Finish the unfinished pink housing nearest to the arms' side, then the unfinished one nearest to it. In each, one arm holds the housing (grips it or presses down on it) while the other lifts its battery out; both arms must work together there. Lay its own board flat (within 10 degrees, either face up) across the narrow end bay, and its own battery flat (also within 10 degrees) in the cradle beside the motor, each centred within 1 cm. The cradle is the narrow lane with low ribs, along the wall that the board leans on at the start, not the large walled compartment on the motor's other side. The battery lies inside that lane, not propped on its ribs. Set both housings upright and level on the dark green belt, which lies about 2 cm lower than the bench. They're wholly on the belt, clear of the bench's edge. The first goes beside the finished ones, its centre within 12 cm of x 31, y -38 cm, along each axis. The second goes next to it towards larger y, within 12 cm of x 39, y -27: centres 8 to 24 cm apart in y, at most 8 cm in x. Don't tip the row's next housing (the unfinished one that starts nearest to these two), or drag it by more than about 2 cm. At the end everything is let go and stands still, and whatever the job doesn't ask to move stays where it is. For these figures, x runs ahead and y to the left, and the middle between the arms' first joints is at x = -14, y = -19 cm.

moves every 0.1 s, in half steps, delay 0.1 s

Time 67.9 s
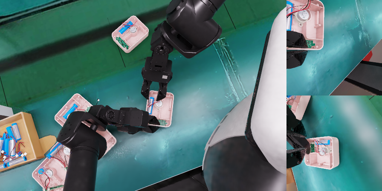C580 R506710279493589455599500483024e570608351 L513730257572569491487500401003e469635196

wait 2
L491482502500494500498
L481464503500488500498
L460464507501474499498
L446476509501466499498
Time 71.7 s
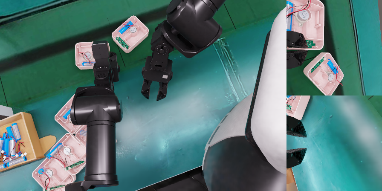C580 R507710280493589455599500483024e571608351 L466728328494570572600500508003e481644206

L498506515501494499498
L495504515
L496504514500494500498
L498504515
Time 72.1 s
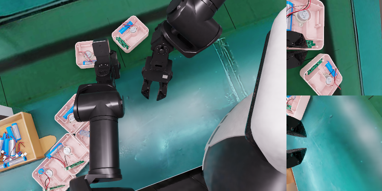C580 R507710280493589455599500483024e571608351 L465729330492570571599500511003e482644209

L501498513
L498496507
L498496504
L498496504
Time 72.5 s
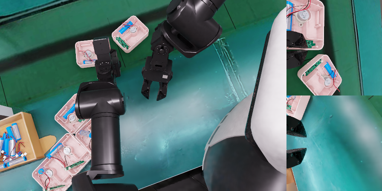C580 R507710280493589455599500483024e571608351 L465730331491570571599500513003e483644211

L498496504
L498496504
L500496503
hold
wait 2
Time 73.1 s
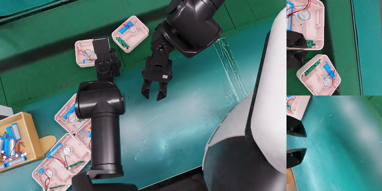C580 R507710280493589455599500483024e571608351 L465729332491570571599500512003e483644211

hold
L500514500
L500526500
L503528497
L504522496
L504512499
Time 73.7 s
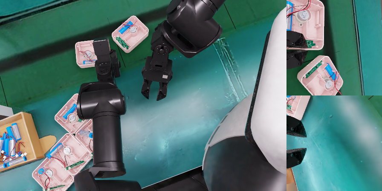C580 R507710280493589455599500483024e571608351 L464733332491569572599500513003e485645213

L504506499
L504504499500500500521
L504504499500500500521
L506504497499500499517
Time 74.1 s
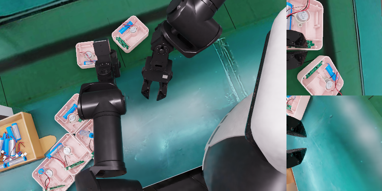C580 R507710280493589455599500483024e571608351 L464733332491569572599500513011e485645213

L504506496499500499507
L503504497
hold
hold
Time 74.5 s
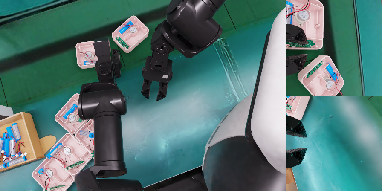C580 R507710280493589455599500483024e571608351 L465734332491569572599500513023e485645212

hold
L502482493
L502464487
L497438481
L496426474
L497412473
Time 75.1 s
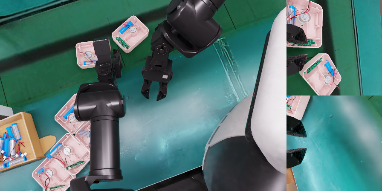C580 R507710280493589455599500483024e571608351 L466725329491570571599499513023e482644207

L497408473e461478451
L495442486e473484470
L492478497
L496500496
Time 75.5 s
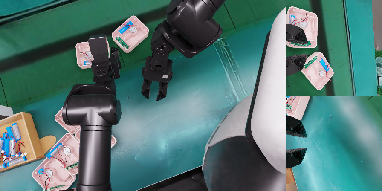C580 R507710280493589455599500483024e571608351 L466712325491569572599499513023e476642199

L496500496
L496500496
L494502497
L496502498
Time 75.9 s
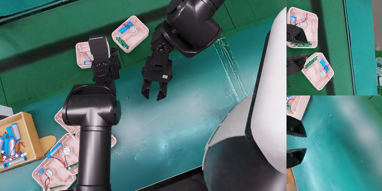C580 R507710280493589455599500483024e571608351 L466712325491569572599500513023e476642199

hold
hold
hold
hold
